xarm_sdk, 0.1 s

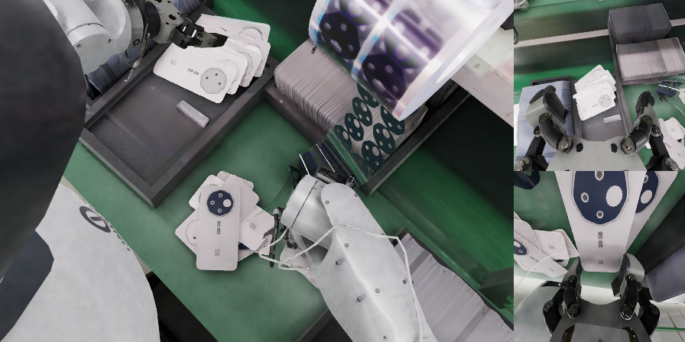R 334 -133 58, 0 0 -100, 27 -96 0, 70. L 467 254 246, 83 -9 -56, -12 -99 -2, 120. Camera 159 -178 965, 23 22 -95, 70 -71 0
right.set_servo_cartesian([333.6, -133.2, 58.0, 179.9, 0.1, 15.6])
right.set_gripper_position(497)
left.set_servo_cartesian([467.0, 254.1, 245.6, -178.2, -56.2, -8.4])
left.set_gripper_position(850)

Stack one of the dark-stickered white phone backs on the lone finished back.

right.set_servo_cartesian([342.9, -154.9, 46.3, 179.9, 0.1, 8.5])
right.set_gripper_position(451)
